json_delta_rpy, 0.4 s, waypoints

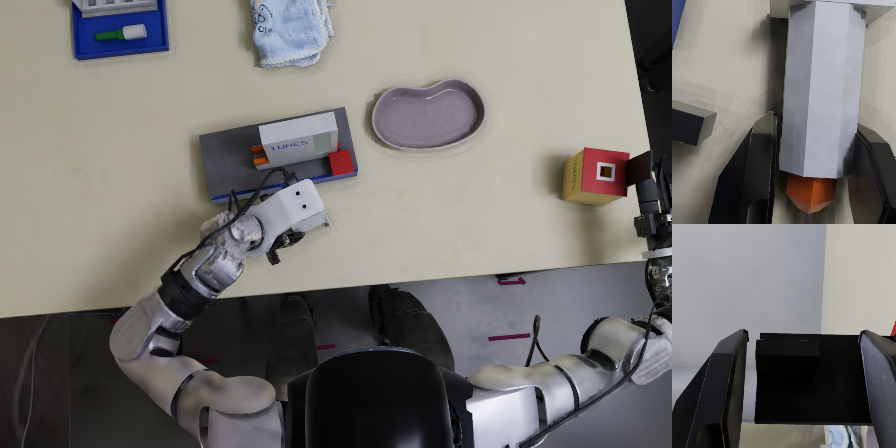R 281 -418 125, 100 5 2, 1 5 -100, 42. L 253 82 12, 16 -47 -87, -94 -34 1, 26. Camera 114 31 921, 15 -1 -99, -7 -100 0

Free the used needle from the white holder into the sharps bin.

{"right": {"position": {"x": -16.9, "y": -1.2, "z": 3.8}, "rotation": {"roll": -0.1, "pitch": -1.2, "yaw": -0.1}}, "left": {"position": {"x": 0.2, "y": 0.2, "z": 0.0}, "grip": 0.00}}
